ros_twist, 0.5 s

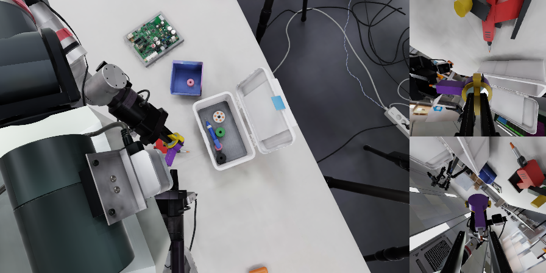R 79 22 191, 36 93 -4, -72 25 -65, 38. L 125 125 181, 39 -66 -64, 58 72 -39, 8. Camera 182 -23 918, 6 14 -99, 91 -40 0

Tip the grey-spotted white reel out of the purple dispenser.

right_twist: {linear: {x: 0.000, y: 0.016, z: -0.007}, angular: {x: 0.02, y: -0.02, z: -0.04}}
right_gripper: {position: 0.038}
left_twist: {linear: {x: 0.000, y: 0.000, z: 0.000}, angular: {x: 0.00, y: 0.00, z: 0.00}}
left_gripper: {position: 0.000}
